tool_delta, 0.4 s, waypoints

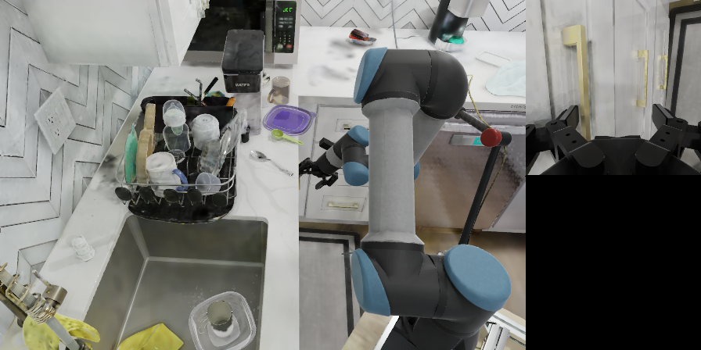R 163 976 966, -51 85 12, 85 52 -5, 84. Camera 814, 0 70 72, 100 0 0

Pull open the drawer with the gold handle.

R501515497500500500501
